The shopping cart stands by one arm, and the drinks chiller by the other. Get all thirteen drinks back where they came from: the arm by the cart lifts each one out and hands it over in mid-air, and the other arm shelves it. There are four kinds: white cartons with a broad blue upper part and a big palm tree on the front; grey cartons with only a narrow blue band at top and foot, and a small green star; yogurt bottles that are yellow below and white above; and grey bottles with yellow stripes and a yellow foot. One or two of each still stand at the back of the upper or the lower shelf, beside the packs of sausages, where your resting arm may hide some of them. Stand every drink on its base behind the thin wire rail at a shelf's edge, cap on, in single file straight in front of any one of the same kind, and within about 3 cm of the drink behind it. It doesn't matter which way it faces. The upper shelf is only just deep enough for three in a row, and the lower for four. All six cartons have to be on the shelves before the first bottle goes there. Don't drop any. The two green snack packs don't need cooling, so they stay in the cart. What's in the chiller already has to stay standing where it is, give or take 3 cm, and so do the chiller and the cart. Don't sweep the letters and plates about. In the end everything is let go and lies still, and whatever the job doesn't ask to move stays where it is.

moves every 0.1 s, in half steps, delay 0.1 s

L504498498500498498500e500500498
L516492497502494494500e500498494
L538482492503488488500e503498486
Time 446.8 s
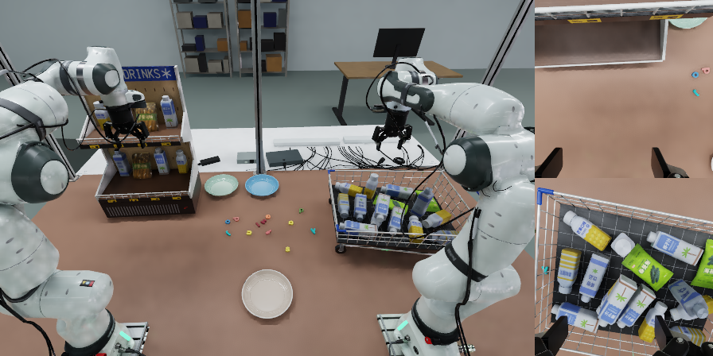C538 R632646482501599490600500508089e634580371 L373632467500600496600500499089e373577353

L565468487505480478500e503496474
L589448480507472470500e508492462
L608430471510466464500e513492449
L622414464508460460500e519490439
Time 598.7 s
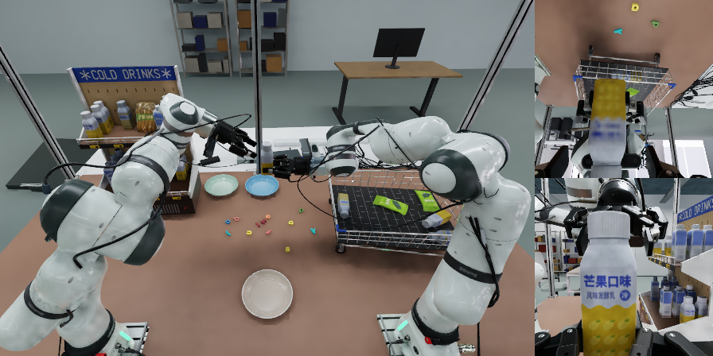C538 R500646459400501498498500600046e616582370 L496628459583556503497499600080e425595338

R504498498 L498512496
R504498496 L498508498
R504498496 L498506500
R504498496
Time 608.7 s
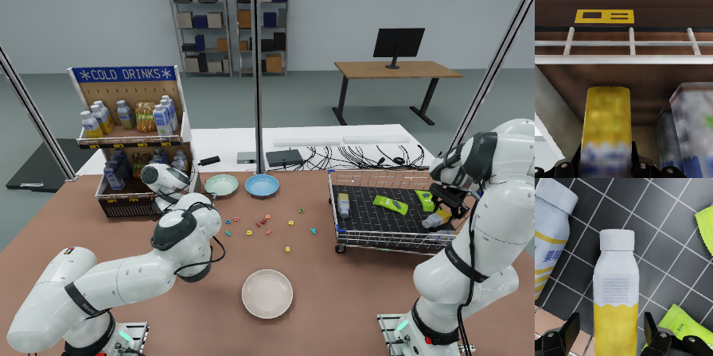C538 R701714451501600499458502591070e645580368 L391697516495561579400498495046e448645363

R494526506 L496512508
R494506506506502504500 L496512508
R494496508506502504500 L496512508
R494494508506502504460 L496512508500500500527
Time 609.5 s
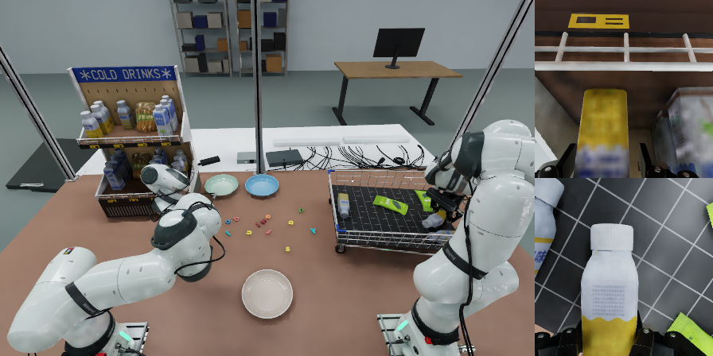C538 R701719452501600499459502591046e644582374 L390699516495561579400499494069e448645363

R494480500502500500460 L512468469
R494438500502500500460 L514436427
R492398498 L514412387
R472346497502502506490 L514398348
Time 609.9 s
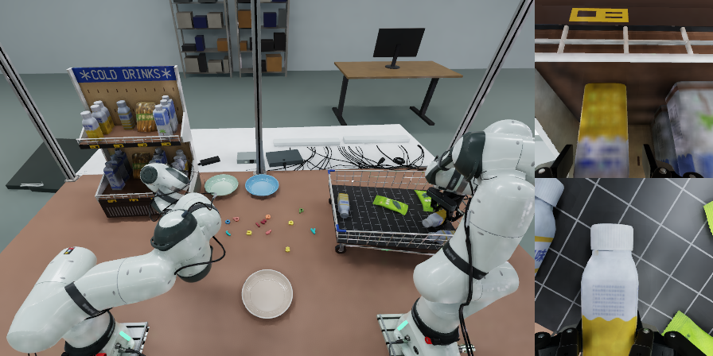C538 R701717453501600499458501591046e644581372 L390694515494560580400498495072e448644360

R452312494501506510490 L517398323494502496500
R408306491501508520490 L523414323490506492500
R372316492501510528490 L528432333486510491500
R340358490496512534490 L547456368482522493500
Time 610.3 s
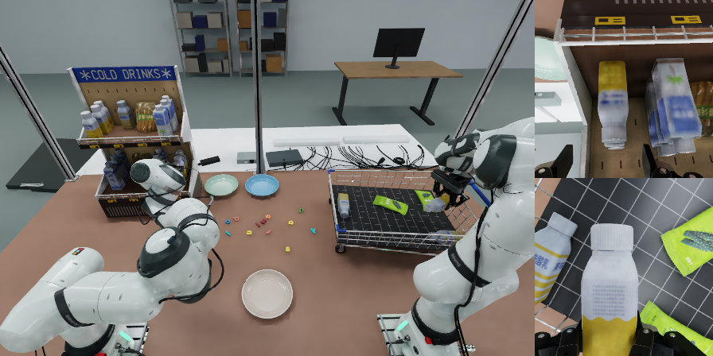C538 R693694454493600500459497591046e645578357 L394674496493556582400495496072e450636340

R320396493494514538490 L563474397478532495500
R310428497492516540490 L578486426478540497500
R310444499492516540490 L583488444480546499500
R312448499490516542490 L586488452482550501500
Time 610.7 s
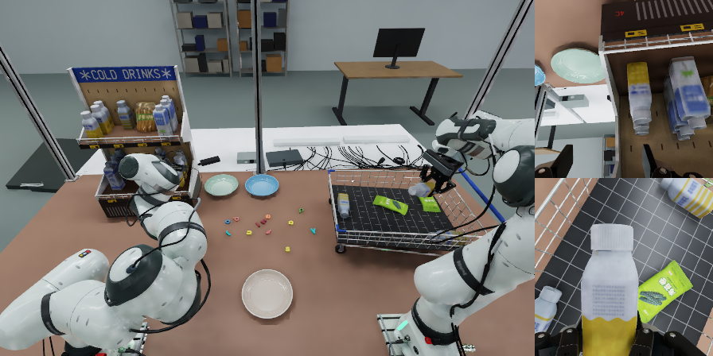C538 R666677454473596501464489593046e646577345 L406663483506560580401496510072e446627323

R314446495490514542490 L588488454486552501500
R314444491488514543490 L592486457488554499507
R312440489488514543490 L596484459490556498507
R312440487488514543490 L598482463490556496507
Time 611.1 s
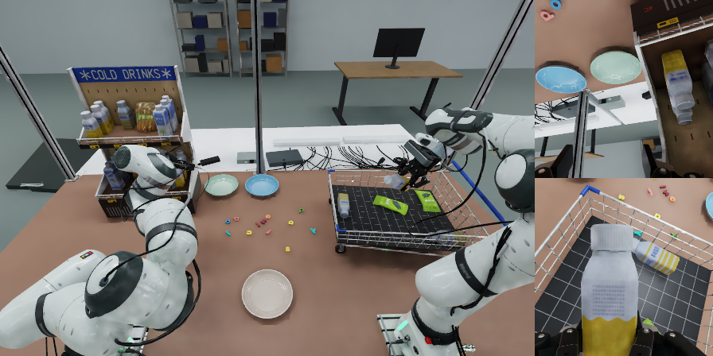C538 R637670457452588500472485595046e645577343 L421656478524562574406495534076e443622317

R313440485486514543490 L598480465490556496500
R313440483486514543490 L598478467490556496500
R313440483484512543490 L598476467490558496500
R315440485484512543490 L598474469488558495500
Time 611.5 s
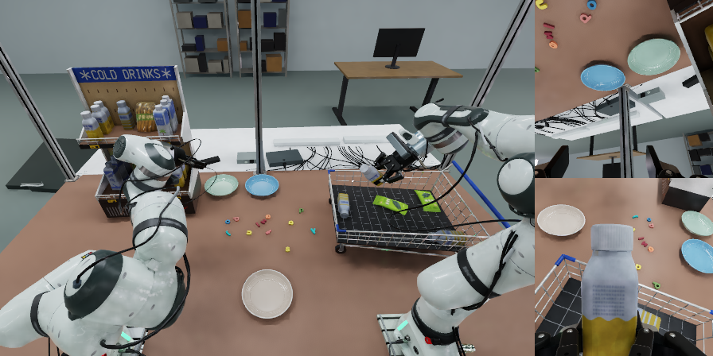C538 R608662458432574499480483597046e645576343 L437650474543563565419496558079e439616315

R316442489484512541490 L596472469488558495500
R318444491482512541490 L596468471488558495500
R318446493482510541490 L593466473490558494500
R320452497480510541490 L591464477490556494500
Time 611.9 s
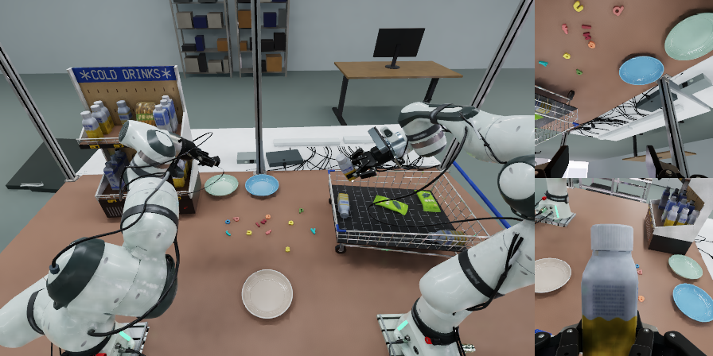C538 R579653457417555499488484598046e644576344 L454643468559564549437499578079e435609317

R320460501480508541490 L589462478492556494500
R319476507478506539490 L589460480494556494500
R317490509480504539490 L591458483496556494500
R317502515482502539490 L593456483498556492500
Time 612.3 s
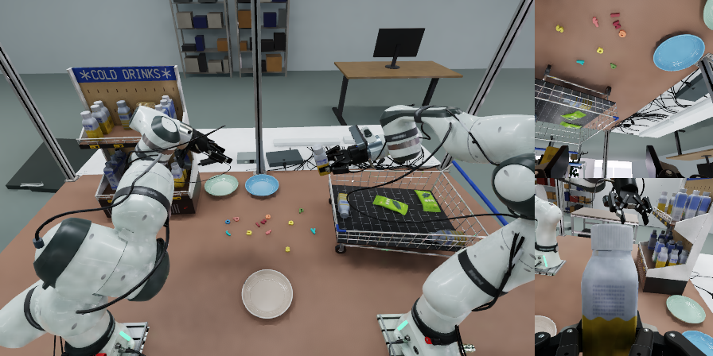C538 R551644456406533499495489599046e641576349 L470637463570565531459501591079e431602323

R315508519482502537490 L593452483500556490500
R317510523484500535490 L589456484503554486500
R317508521484498535490 L585458484503550484500
R339506518489496529490 L569470489503538486500
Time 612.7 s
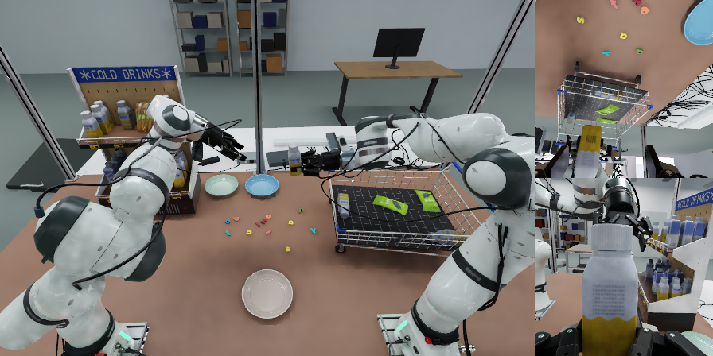C538 R524644457401512500499495600046e631577359 L486632460577563514482501598079e427598331

R361504515491494522490 L558480493503528486500
R401500513493494514490 L536484496503520488500
R431494511496496508490 L522488499502514490500
R462488508496496506490 L508484502500510490500
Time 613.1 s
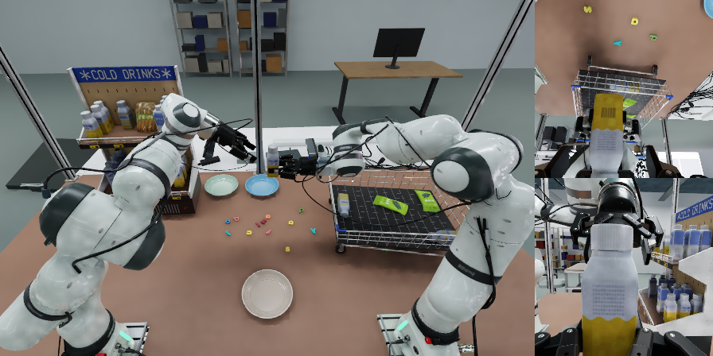C538 R504646458400502499499499600046e620581368 L496632458579561505494500600079e426596336

R478488503 L500480504500506490500
R486490501 L498476504500506490500
R488494499 L496474504500506490500
R488496497 L496474504500506490500
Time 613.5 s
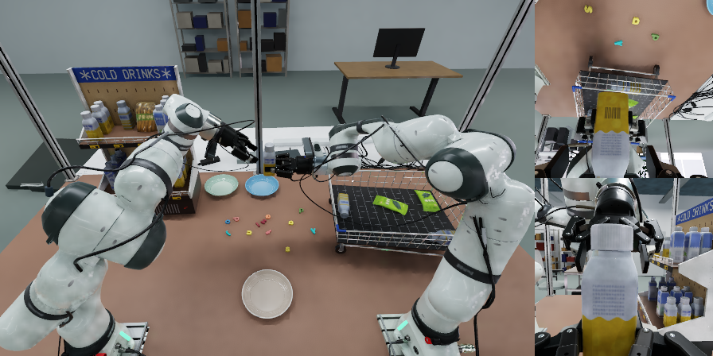C538 R502645459400501499499498600046e619582370 L497633458579562504495500600079e426596337

R488496497 L496476504500506490500
R488496497 L496478502500506490500
R490498500 L494482502500504492500
R494500502 L496486500500502494500
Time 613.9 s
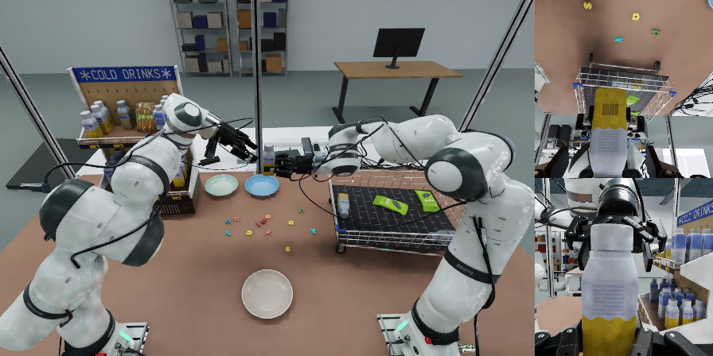C538 R501645458400500498498499600046e618582370 L497631459580559503497500600079e425595338

L496492500
hold
L500506500
L502508500
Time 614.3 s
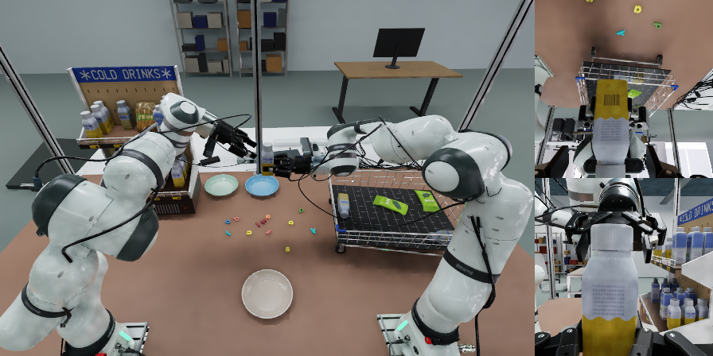C538 R500645459400500497497500600046e618582371 L496629459582557501498501600079e422593339

L502506500
L500504500
hold
hold
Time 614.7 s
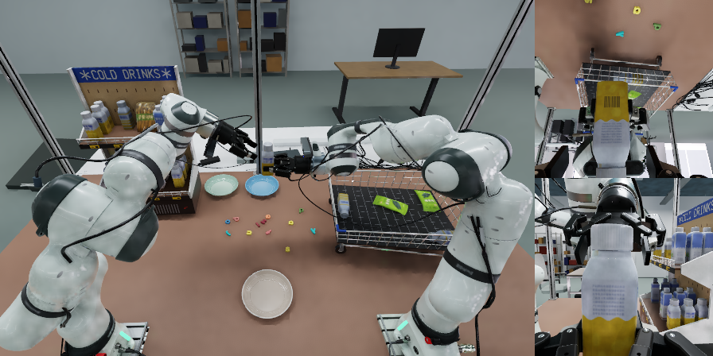C538 R500645459400500497497501600046e618582371 L496630459582557502498500600079e422593339

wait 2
L508508500
L518512501
L548530502498500504500
L576548506
L578548508
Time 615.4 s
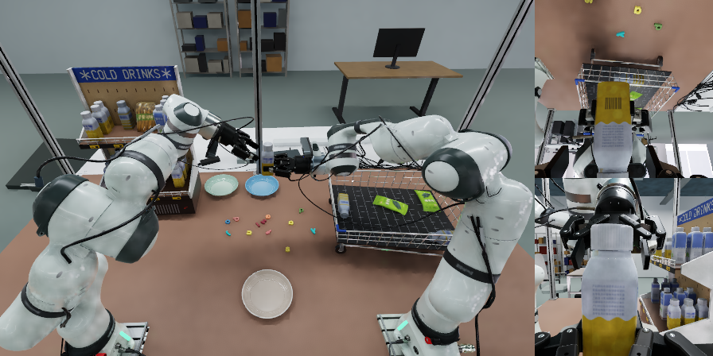C538 R500645459400500497497501600046e618582371 L499632458581558501499500600079e423593339

L565540515
L539522520496494500500
L521508523496494498500
L513500521498494498500
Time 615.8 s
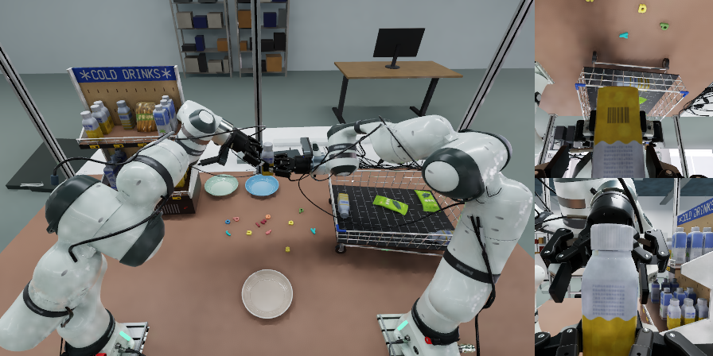C538 R500645459400500497497501600046e618582371 L508638457580560500500500600079e425595340

L511496519498496496500
L513496517498496496460
L513498515496496496460
L511502513498496498460
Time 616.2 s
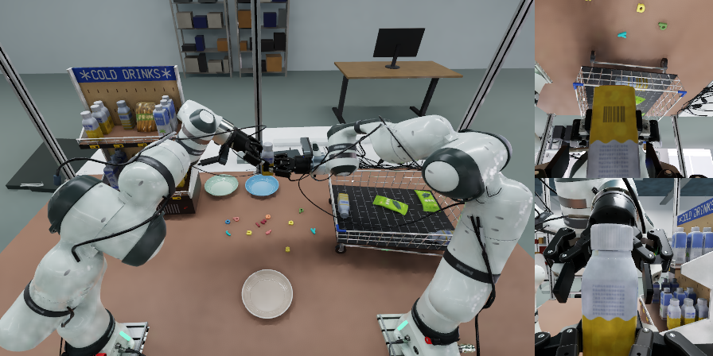C538 R500645459400500497497501600046e618582371 L508637458580560501499500600070e426596341

L508504508498498500460
L506504500498500500460
L504504498498500500460
R498498496502500500534 L504502496498500500460
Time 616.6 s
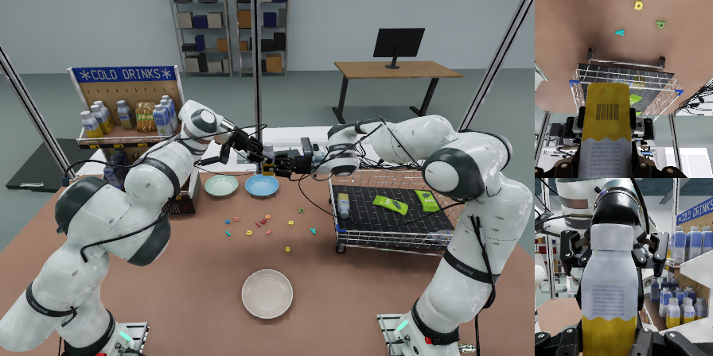C538 R501645459400500498498501600046e618582371 L509637460581559501498501600046e428598341

R498496494502500500534 L502502496
R498496496502500500534 L502502496
R498498496502500500528 L500500496
R514508499500500498514 L476490501
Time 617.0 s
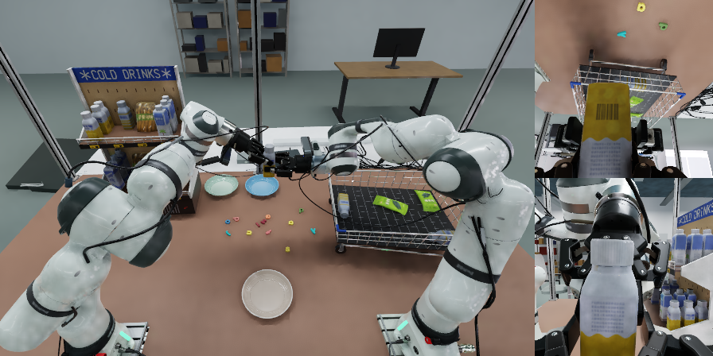C538 R501643459400499497497500600072e618582370 L510639459580560501498502600046e428598341

R528516501 L454484502
R560520503 L408486501500498498490
R590522504496500496500 L368494497500496500490
R616530504487502487500 L334516498500482506490
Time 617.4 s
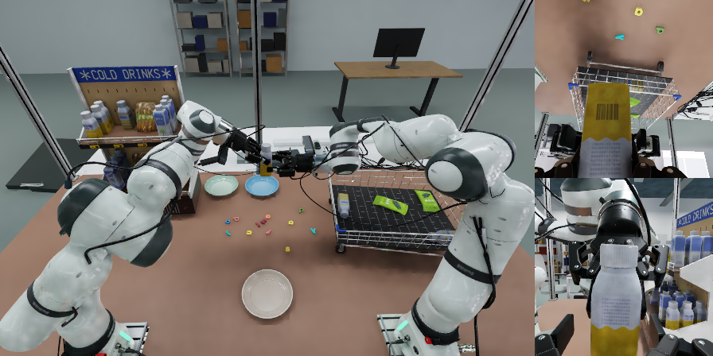C538 R503643459400499498498500600080e619581370 L504639461580560503495502600046e428598341

R630536506475502481500 L316538495495470512490
R634548507460504468500 L312564493493452518490
R632558511448508457500 L312588499493436522490
R627570516440514451500 L311604507493424526490
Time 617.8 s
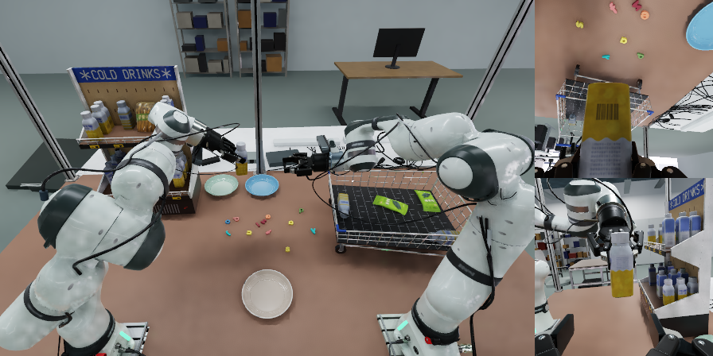C538 R521648462401510498499513599080e625580367 L479641465576563515477504597046e427597334

R625576520437520447500 L309612510495416528490
R623580520437524447507 L305612512497412524490
R623582522437528445507 L301608512501410520490
R625584524439534445507 L299602512505410514490
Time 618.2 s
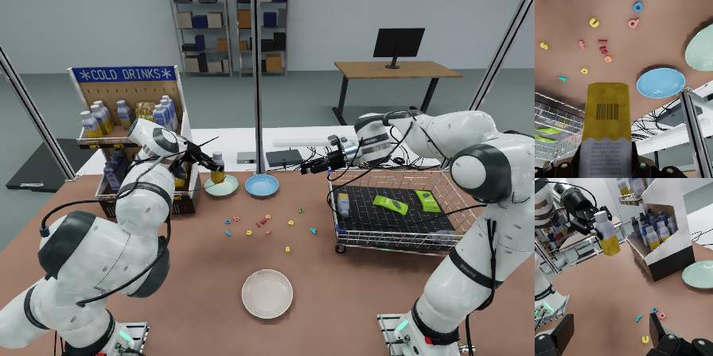C538 R540657465407536499516542589083e630578363 L453654469558570541439504579046e432604323

R625582526441538445500 L297600512509410510490
R625580528445542447500 L299602512512412509490
R625578530447546447500 L299602510514412507490
R625578532451550447500 L303598510518416503490
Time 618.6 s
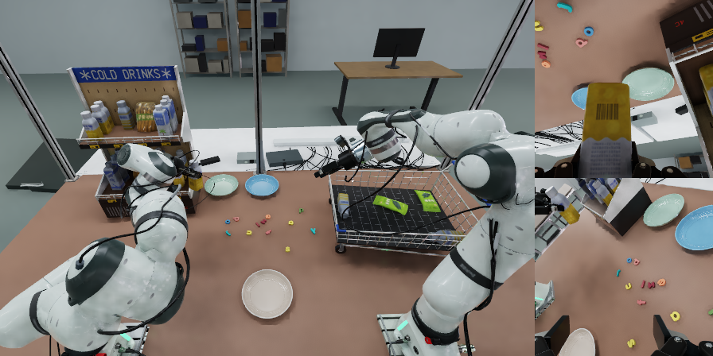C538 R558669469421561501546558567087e632578361 L426667474532569565410501544046e440616318

R624576534455552448500 L305592514520418501490
R624576536459556448500 L332576530516434503490
R624578538461558448500 L361560547514448505490
R624582540465562448500 L408534578508468506490
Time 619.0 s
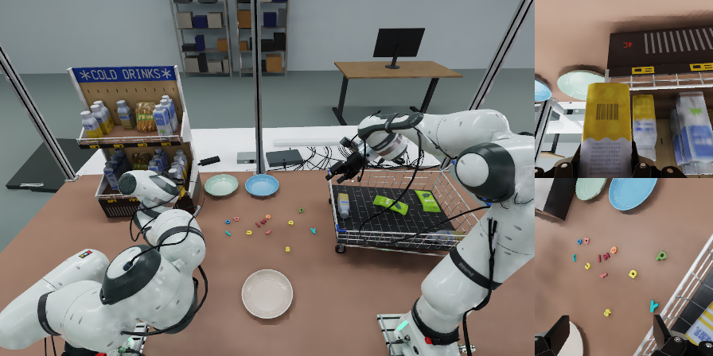C538 R577678472441581503576554537087e633578362 L401680479506561579400502506046e447628323

R626588542469562446500 L443514601506482506490e518532617
R614608544473560449500 L468502611502492506490
R604626543478558453500 L481498609502496506490
R576626538484544463500 L486498583500498506490
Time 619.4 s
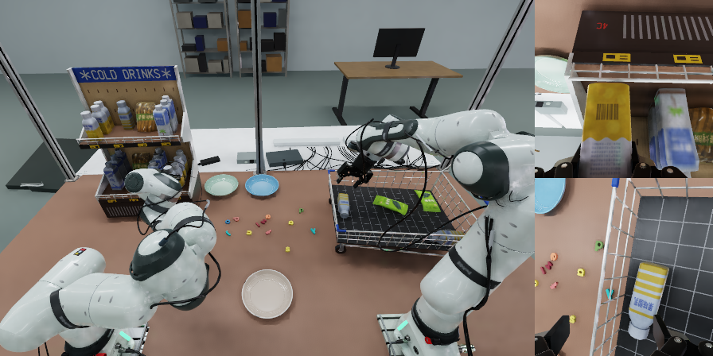C538 R594688476465594505594535501087e632578364 L393684494498559581400502496046e450634339

R555622531487532471500 L491500558
R535590522491518482500 L495502526500498506490
R523560517495510488500 L498502504500498506490
R515532515496504492500 L499500490500498506490
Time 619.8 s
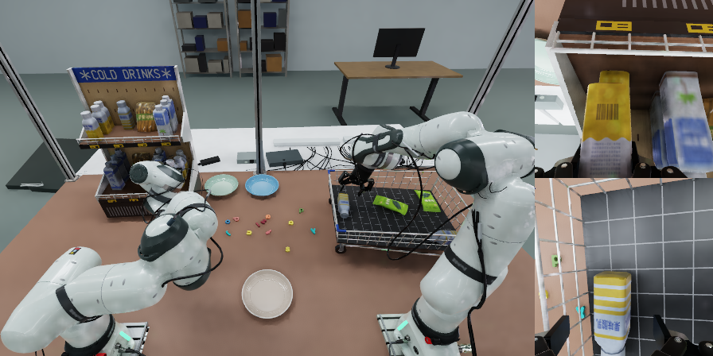C538 R601702479477597504596523484087e629581371 L392684505498559581400502496046e449635350

R513518513498502494500 L495498486500498506490
R511514513498500494500 L495496488500498506490
R511516511498500494500 L495494488500498506490
R512516509498500494500 L495496488500498506490
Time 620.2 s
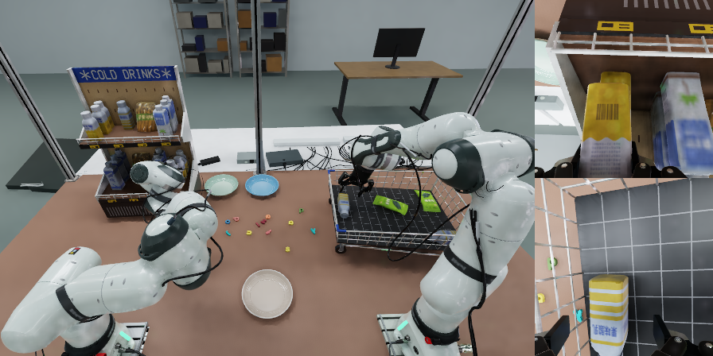C538 R601703479478597505596522483087e628581373 L392684505498559581400502496046e449635350

R510516506 L497498488500500506490
R508512506 L497500488
R504508504 L495502488
L493502490
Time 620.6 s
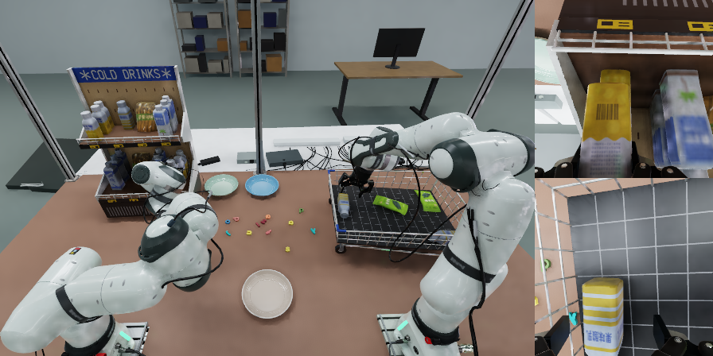C538 R602706480480598504596520483087e627582374 L392683504496558581400501495046e449635349

L492502492
R498496498 L496500496
R498496498
R498496496
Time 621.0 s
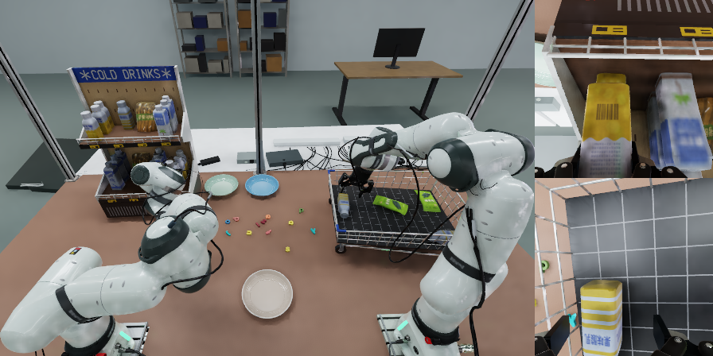C538 R603706481481598504597520483087e627582375 L391684503495559581400499495046e449636349

R498496496
R498496496
R498496496
R498496496
R498496496
R496502494 L502502502
R494506494 L500504502
R492512492 L498522504
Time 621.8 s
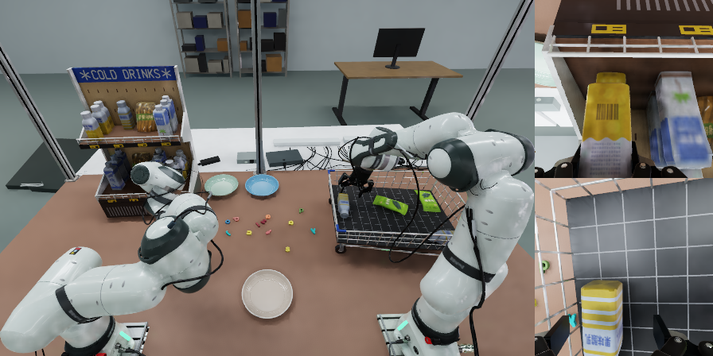C538 R602706481481598504597520483087e627582375 L391684503495559581400499495046e449636349

R492518492 L496542506498500500490
R494516492 L494568506
R496514494 L494584510
R498510496 L491572512
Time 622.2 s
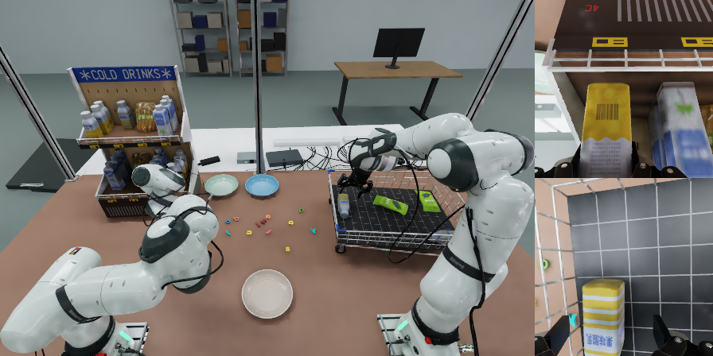C538 R602707480481598504597519483087e627582375 L392689502496561579400499496046e450637349

R498510496 L489554515
R496522498 L491528518506496500490
R494534498 L495514518506498500490
R488554499 L499514518
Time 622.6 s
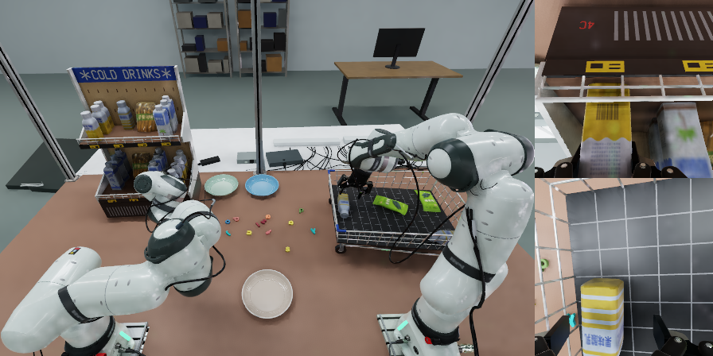C538 R602708480481598504597519483087e627582376 L391696502495561579400498496046e450641350

R484568503 L499514516
R484562505 L499514516
R488550507 L499514516
R492530508500498504460 L499514516502498498527
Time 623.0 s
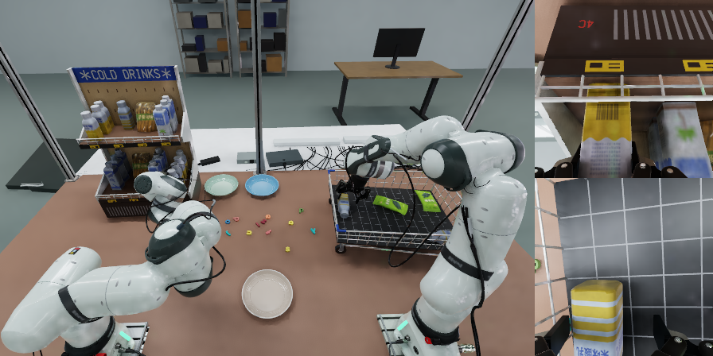C538 R600715479482598504597518482087e625584378 L391696502495560580400498496046e451641350

R494512510500498506460 L499514512502498498527
R496504510500496506460 L500512506500498500527
R498502508500496506460 L500510500500498500520
R500504506500496504460 L501482478500498500506
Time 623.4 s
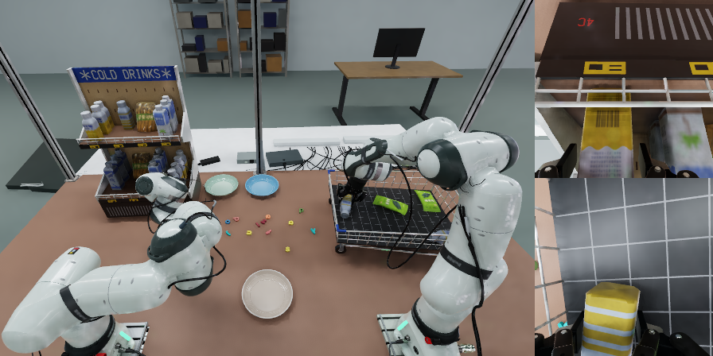C538 R600717479482598504596519481054e624585380 L391699504496560580400499495069e450643352

R500504506500496504460 L502460458
R502496504498498504460 L506432420
R504486502498498502460 L510414384
R510444499 L521412367496506498500
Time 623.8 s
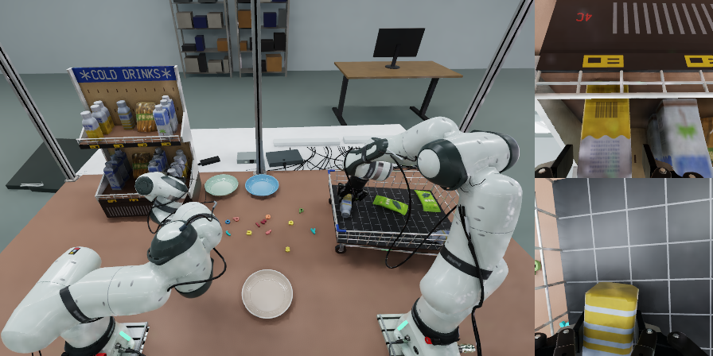C538 R600717480480598504596520482051e624585380 L390694502494557582400497495072e451642348

R518402499 L531424361492510494500
R506344490498508510490 L564438379486528491500
R493298482497516518490 L589448398483544489500
R450276465490534534490 L618448414483562487500
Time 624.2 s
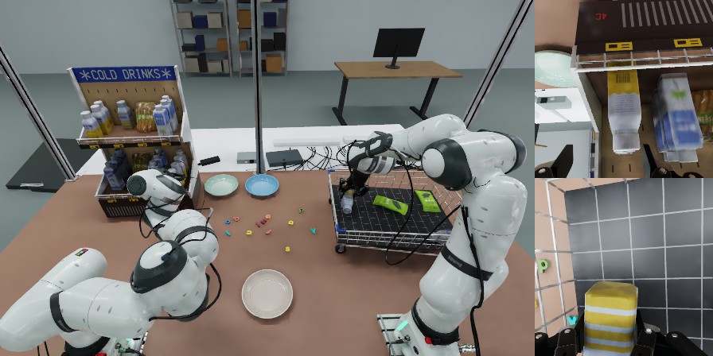C538 R600708481477597503596523482049e626583376 L398678489500555584400495503072e451637331

R412272454484548547490 L632444422487572487500
R368306447473558561490 L640444425489578485500
R344342446467560566490 L644444425491580486500
R330376447457558568490 L644444425491580484507
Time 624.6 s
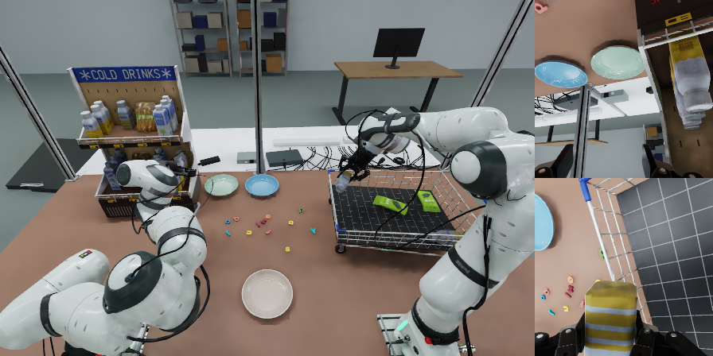C538 R586676477453588503580544458048e633578363 L422664481531555578408498538072e446628320

R326398449451556568490 L644444427491582484507
R326406447443552567490 L646440433491582484507
R329406445439548567490 L647432439493582484500
R331406443432540569490 L647426443495582484500
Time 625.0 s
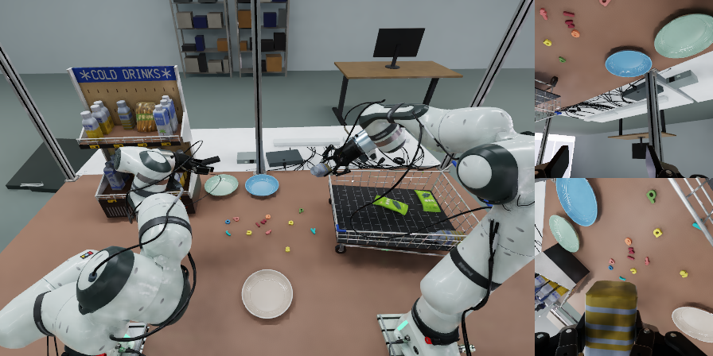C538 R558661472424565502545554428048e633577360 L447653472562552558431501573079e441618318

R333410446428534569490 L643420447495582484500
R334430448425526566490 L639418453499580484500
R334450454423520566490 L634414457501578482500
R340474460425512560490 L624426464503568480500
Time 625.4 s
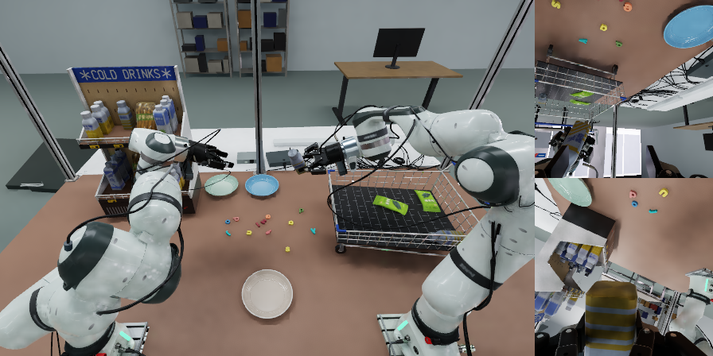C538 R532648464405532500512536407048e630578361 L473641464583547530466501594079e436607325

R343490466431506555490 L614434468503558480500
R371498478446502539490 L583456476501542484500
R395494487461498526490 L557470481499528488500
R428484498475498515490 L525480487497516490500
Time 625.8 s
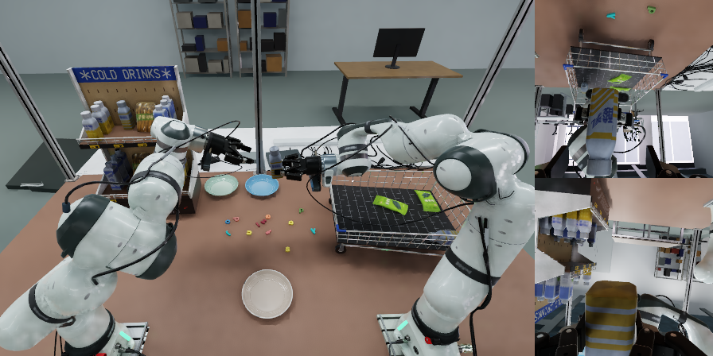C538 R510649459400505499501508400047e622581368 L493634460591542508492498600079e432602335

R454472504486498509490 L504484490496510492500
R476470503490498505490 L490482492496506492500
R486472499492498504490 L484480495494504492500
R490476498492498504490 L482478495494504492500
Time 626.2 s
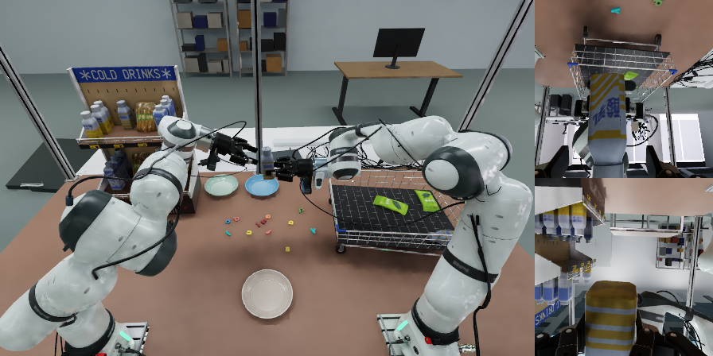C538 R503649459400502499501503400047e618582372 L497635459591541505496498600079e431601336

R492480496492498504490 L482478495494504492500
R492480496492498504490 L482478495494504492500
R492482496492498504490 L482478495494504492500
R492482496494498502490 L482480495494504492500
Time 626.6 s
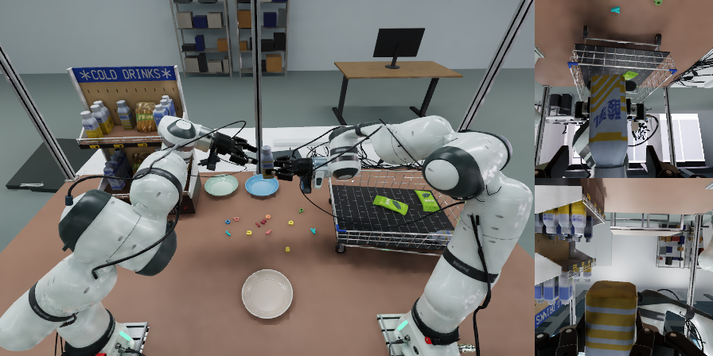C538 R503648459400501499501502400047e618582372 L497634459591541505496498600079e431601337

R494488496 L484484493496504494500
R496492496 L488492493
R500496498 L492498494
R504500498 L496502496
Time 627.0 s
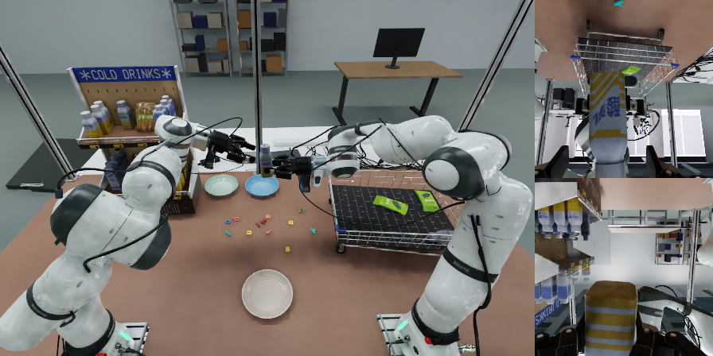C538 R501646459400500498502500400047e618582372 L495632459593538503497500600079e428598338

R506500500 L500506496
R504500500 L502506498
L502506498
L500506500
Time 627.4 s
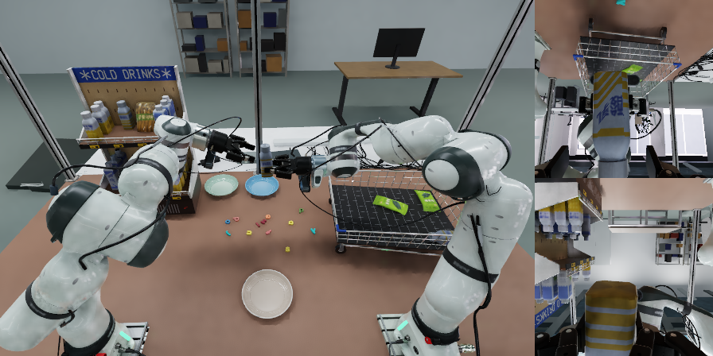C538 R502646459400500498502500400047e618582372 L495631459593537502498500600079e427597338

R502500496 L500504500
R502500496 L500504500
L500504500
L498504500
L498504502
L498504502
L498504502
L498504502
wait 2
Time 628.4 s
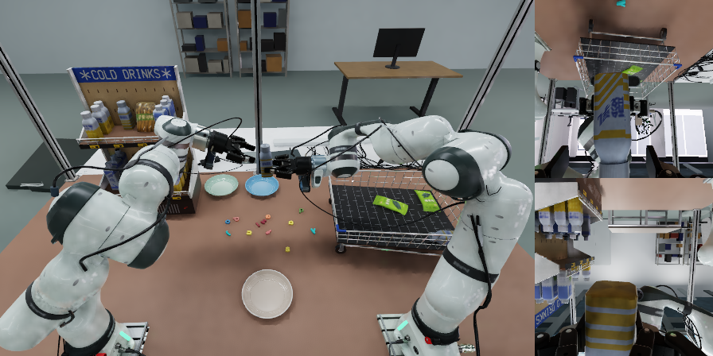C538 R502646459400500498502500400047e618582372 L495632458593538502498500600079e427597338

hold
hold
hold
hold
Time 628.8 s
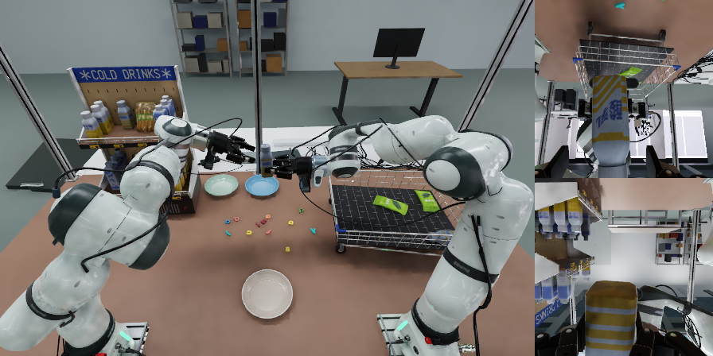C538 R502646459400500498502500400047e619582371 L495632459592538502498500600079e428598338

hold
L510502502496498498500
L520508503
L552522507492498496500
L582536508490498492500
L585530512490498492500
L575520516492498494500
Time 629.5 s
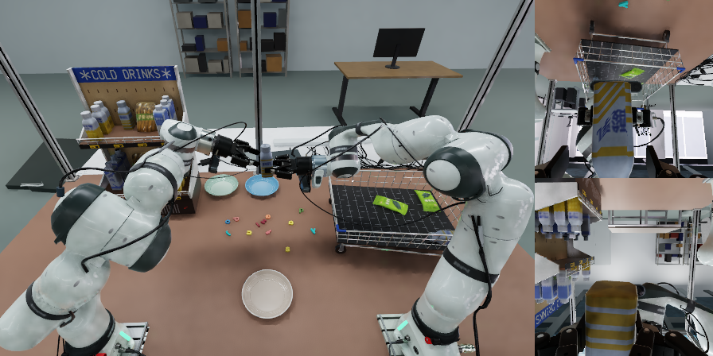C538 R502646459400500498502500400047e619582371 L501637457593538501498502600079e429599338

L547500520496498496500
L527488521
L517482521498496496500
L513482519496496496500
